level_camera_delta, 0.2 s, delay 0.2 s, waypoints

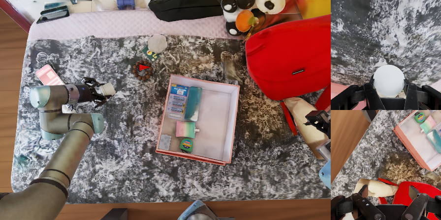R 461 699 77, 11 99 9, -62 0 78, 88. L -270 1008 308, 53 79 32, -48 -4 88, 58. Camera 1097, 0 98 21, 100 0 0

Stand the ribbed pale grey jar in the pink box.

R501500499500500500499 L576402461492517547460
